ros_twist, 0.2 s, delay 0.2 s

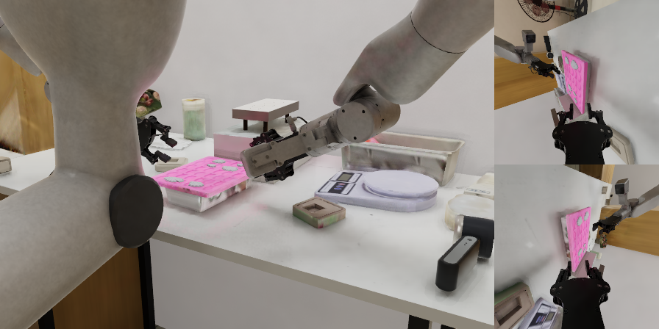R 277 -96 84, 20 86 -46, -1 47 88, 34. L 277 128 80, 22 -86 -46, -1 47 -88, 33. Camera -434 -532 325, 81 52 -28, 54 -84 0

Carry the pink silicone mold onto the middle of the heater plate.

right_twist: {linear: {x: 0.002, y: 0.032, z: -0.035}, angular: {x: 0.00, y: 0.00, z: 0.00}}
right_gripper: {position: 0.033}
left_twist: {linear: {x: 0.002, y: -0.036, z: -0.032}, angular: {x: 0.00, y: 0.00, z: 0.00}}
left_gripper: {position: 0.033}
